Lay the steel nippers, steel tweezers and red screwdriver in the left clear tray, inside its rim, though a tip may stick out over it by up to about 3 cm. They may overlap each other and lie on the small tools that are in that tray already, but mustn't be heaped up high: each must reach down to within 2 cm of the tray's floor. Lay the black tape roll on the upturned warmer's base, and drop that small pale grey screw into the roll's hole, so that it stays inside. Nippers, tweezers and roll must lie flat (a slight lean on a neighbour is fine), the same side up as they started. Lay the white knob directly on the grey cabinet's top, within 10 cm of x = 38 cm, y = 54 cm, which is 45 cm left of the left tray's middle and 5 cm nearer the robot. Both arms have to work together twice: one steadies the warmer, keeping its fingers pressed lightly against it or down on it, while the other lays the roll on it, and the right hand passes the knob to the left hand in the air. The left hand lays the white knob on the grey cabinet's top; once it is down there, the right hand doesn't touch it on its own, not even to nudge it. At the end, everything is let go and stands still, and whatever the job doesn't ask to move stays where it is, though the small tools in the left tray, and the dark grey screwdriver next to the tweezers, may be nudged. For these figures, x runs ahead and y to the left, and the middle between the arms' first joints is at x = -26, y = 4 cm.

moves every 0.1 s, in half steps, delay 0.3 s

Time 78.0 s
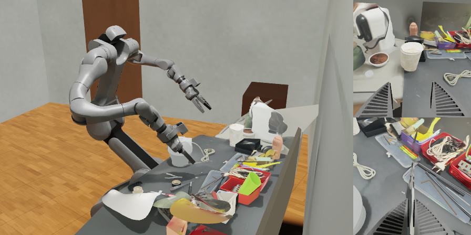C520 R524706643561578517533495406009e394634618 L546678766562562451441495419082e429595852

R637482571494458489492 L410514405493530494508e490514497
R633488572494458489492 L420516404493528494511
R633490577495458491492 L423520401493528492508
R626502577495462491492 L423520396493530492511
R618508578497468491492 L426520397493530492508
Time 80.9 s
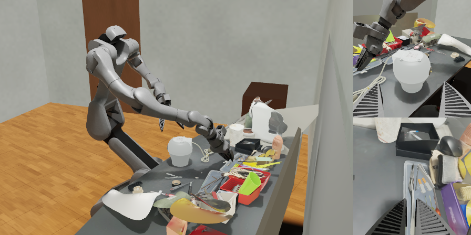C520 R576722678546577544582482445018e452629646 L494688709527546416405500469118e437606848

R489456483503520497500
R466444466507532495500
R460466468506524498500
R440464458504528500500
R418458445508544497507
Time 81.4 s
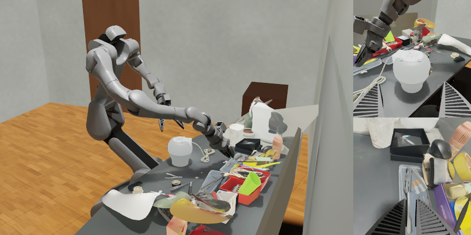C520 R576714675553575540575481437018e446631639 L494688709527546416405500469118e437606848

R387476437509548497507
R365504441508548499510
R365506445508548499508e355562530
R362512455510546498510e358560554
R361520464513546500507
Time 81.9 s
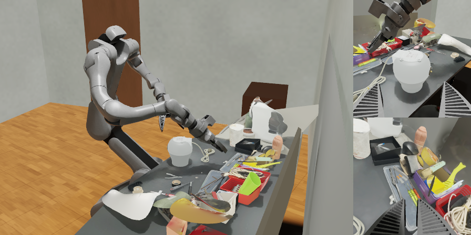C520 R561700660569569522546482413024e422639629 L494688709527546416405500469118e437606848

R362522466515546499509
R363520465514548497507
R365528469514548497509
R369530469513548495507
R372536466513550495509
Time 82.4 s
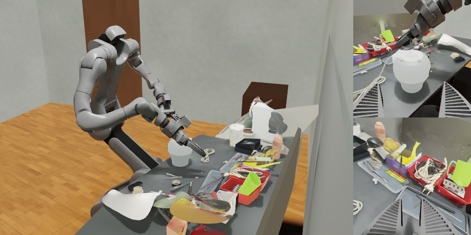C520 R532697643577563493503487401038e389650642 L494688709527546416405500469118e437606848

R372540464513550495507
R383550460512550493509
R394560456511550494507
R439564467509540497507
R484562480508528497500e526508571
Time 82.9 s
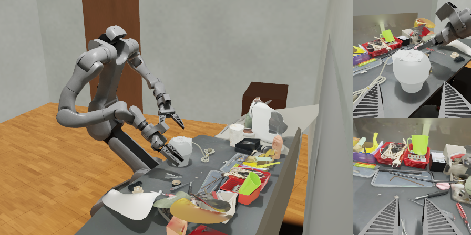C520 R502703631572560466459497409050e362650666 L494688709527546416405500469118e437606848

R507532489503514497500e527510545
R508510505505504496500
R507498506
R504498505
R503500503
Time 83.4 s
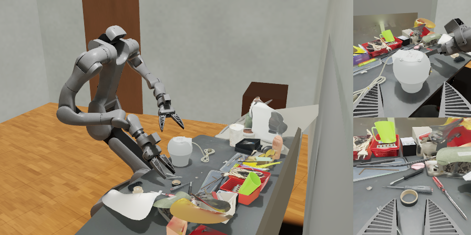C520 R492715624563560451437502422057e359648681 L494688709527546416405500469118e437606848

R501500504
R501500504
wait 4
R514510491
R525518480
R522510479
R520506480
R521510482e527512505
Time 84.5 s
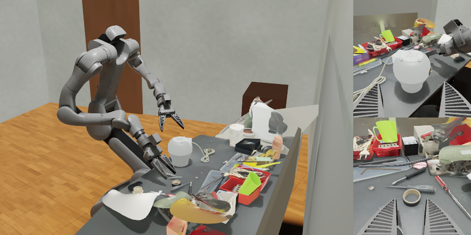C520 R494717624563561452438503422057e360648681 L494688709527546416405500469118e437606848

R521510482e528512507
R515506484
R512504485
R510506486
R508506486
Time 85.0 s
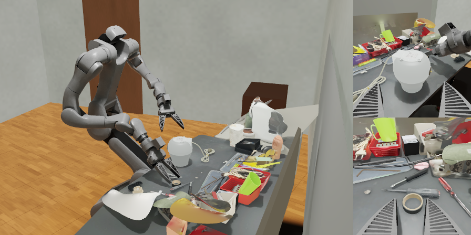C520 R498720621564561452438504422057e365651681 L494688709527546416405500469118e437606848

R510502486
R510502486
R506498487
R504498488
R503500490
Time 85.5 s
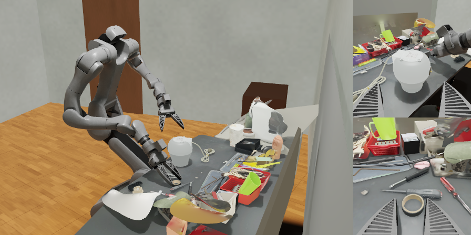C520 R500722620564561453438504422057e367652681 L494688709527546416405500469118e437606848

R503500490498502501495
R504496492498502501495
R502496493496500501492
R500498494496500501492
R500498494498500501492
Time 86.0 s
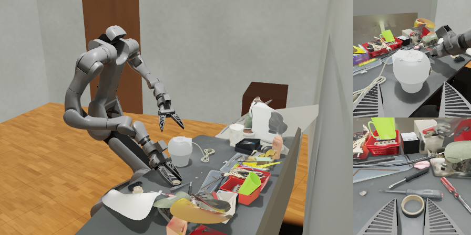C520 R501723619563561452437504422054e368652680 L494688709527546416405500469118e437606848

R501498497500500500492
R500498500500500500495
R500500500500500500495
R500500500500500500506
hold
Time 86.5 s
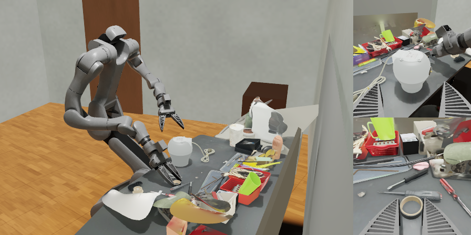C520 R501723618563561452437503422046e368652680 L494688709527546416405500469118e437607848

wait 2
R500474500500500500508 L507512478
R500450500 L513522459
R501418515500486500500 L535534432
R500400534500474500500 L546544411
R503394554498458501500 L556530420
R504402569500448500500 L551516436498496494500
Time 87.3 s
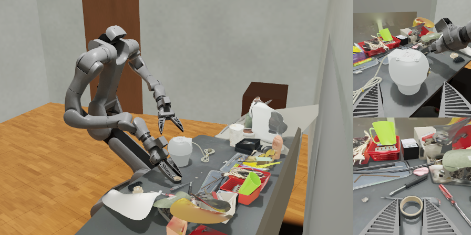C520 R501715618564560453439503421046e368652679 L492692703526546415405498470118e441612845

R502406576498444501500 L535514455
R501410578499444503500e490484414 L524512468
R504420590499444503500e503482409 L513508484
R507426600498444501500 L507502495
R509450610497444499500 L502502499501500502495
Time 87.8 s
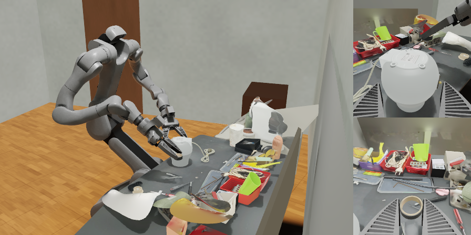C520 R503689633578560481473504404046e360648663 L500700687527546415405500469118e448629834

R508470614497444499500 L500504500501500502495
R508490614498446501500 L500502500501500502495
R507502612498448501500 L499502503501500502495
R510512584497464499500e523470440 L498502501500500500495
R508520557499480498500e515482467 L500500500500500500495
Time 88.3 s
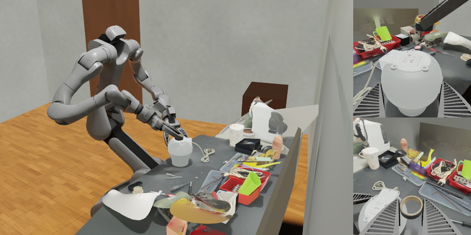C520 R504677661577560520522503403046e363642641 L501700685527546415405500469114e449631832

R506528534499492498500 L500500500500500500495
R505532519 L500500500500500500495
R503526509 L500500500500500500508
R503522501
R500516500
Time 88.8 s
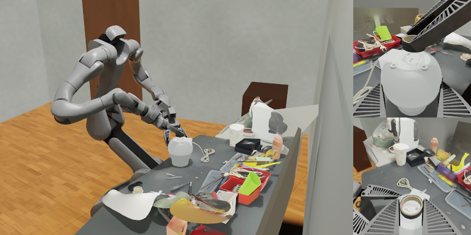C520 R505682678571561537544503410046e367638630 L501701685527546415405500469110e449631832

R497514503
R498508505
R497506503
R497504503
R498502505
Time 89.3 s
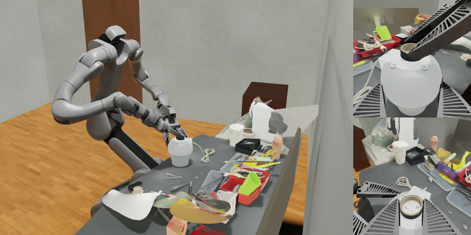C520 R506686678571560536543502410046e366637631 L501701685527546415405500469110e449631832

R498502505
R498502505
R497502503
hold
hold
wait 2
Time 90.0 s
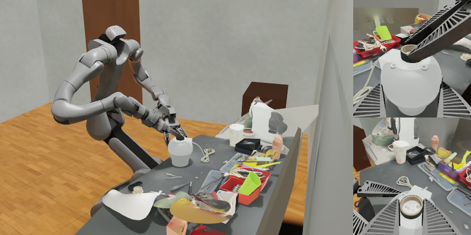C520 R505686678571560536544503410046e366637631 L501701685527546415405500469110e449631832

R500500500500500500517
R500500500500500500517
R500500500500500500510
hold
hold
hold
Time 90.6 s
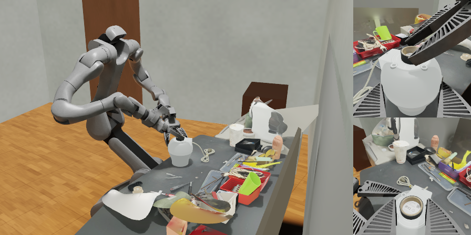C520 R505686679571560536544503410060e366637631 L501701685527546415405500469110e449631832

R495478498
R490456495
R482456458500510504496
R475466420499518509500
R471494398499526513495 L500500500500500500514
R472516389499532513495 L500500500500500500509
R474542395499534513495 L500500500500500500507
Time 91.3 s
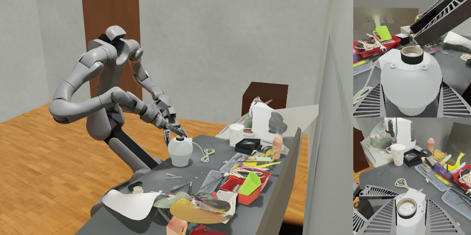C520 R503678672572561533540503408058e365637631 L501701685527546415405500469110e449631832

R474564401499534515495e482502515
R477588425501536515495e484504521 L495492517
R479604444499536513495 L488482532
R488614473501532515495 L476468556
R504610471499534513495 L466460576
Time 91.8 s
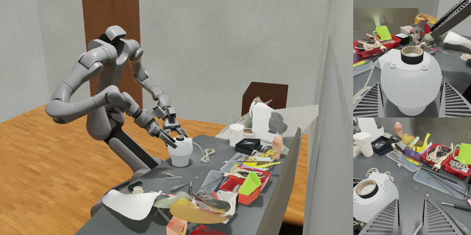C520 R497687647570570512512505401048e363640637 L501700686527546416405500469118e448629833

R521578477498526507495 L454462583
R527552486500520504495e537524518 L448464583
R519522489499510503495e522508496 L451476565
R512500491500504500495 L453488545500502506500
R505496496499500498495 L472496523
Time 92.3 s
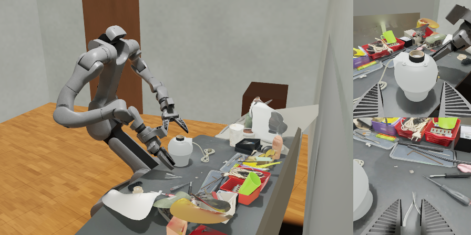C520 R496713640563578494486504401038e365647648 L499689703529545416405502468118e444614844

R503498497499500498495 L483500506
R501498497500500500495 L495498498
R498500501500500500495 L499496498
L501496497
L501496497
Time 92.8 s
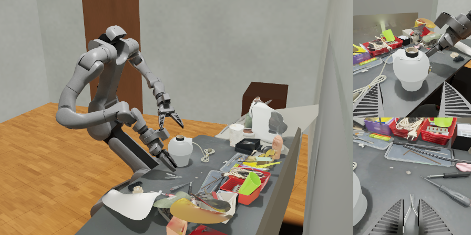C520 R498715639562578492483503401028e368648648 L493687711527546416405500469118e438603849

L499496498
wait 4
R511514496
R517524494
R518520496
R512516498
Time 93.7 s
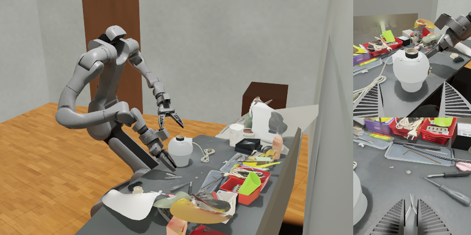C520 R498715639562578492483503402024e368648648 L493687711527546415405500469118e438603849

R506518500
R503516501
R503514501
R501514502
R501510502
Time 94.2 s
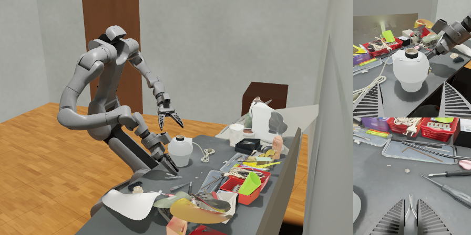C520 R500720638563578492483503402024e369648647 L493687711527546415405500469118e438603849

R501508502
R501510502
R501508502
R501506502
R501504504
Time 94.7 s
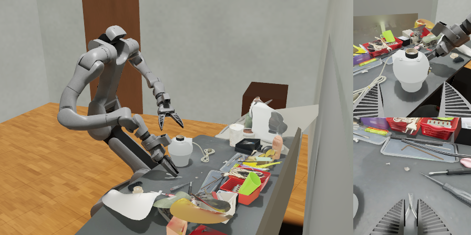C520 R500723638563577492483503402024e369648647 L493687711527546415405500469118e438603849

R501504504
R501504502
hold
R501502502
R501504504
